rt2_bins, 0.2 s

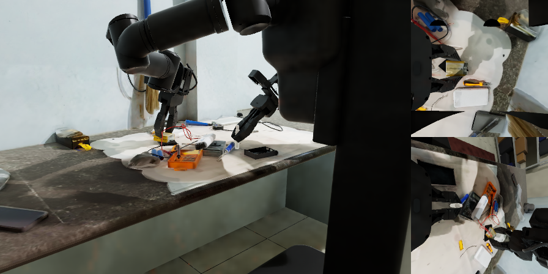R 265 -20 44, 23 67 -71, 95 -33 0, 14. L 502 129 36, 24 9 -97, 34 -94 0, 51. Camera -558 824 351, 74 -63 -25, -65 -76 0

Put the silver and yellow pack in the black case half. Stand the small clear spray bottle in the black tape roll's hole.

0 128 129 130 128 128 128 255 129 128 130 128 128 128 236
